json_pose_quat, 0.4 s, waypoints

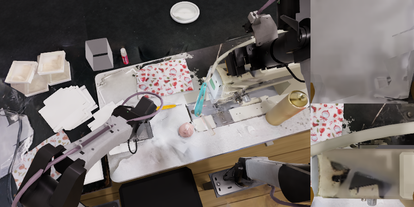R 278 -315 301, 47 0 -88, 1 -100 0, 94. L 246 74 20, 20 15 -97, 3 -99 -15, 93. Camera 5 -2 780, 41 -5 -91, -25 -97 -5
{"right": {"position": [0.278, -0.315, 0.301], "rotation": [0.001, 0.970, 0.004, 0.243], "gripper": 0.094}, "left": {"position": [0.246, 0.074, 0.020], "rotation": [0.077, -0.992, -0.006, -0.100], "gripper": 0.093}}

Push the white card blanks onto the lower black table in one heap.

{"right": {"rotation": [0.001, 0.970, 0.004, 0.244]}, "left": {"position": [0.249, 0.092, 0.021], "rotation": [0.093, -0.989, -0.006, -0.112], "gripper": 0.094}}
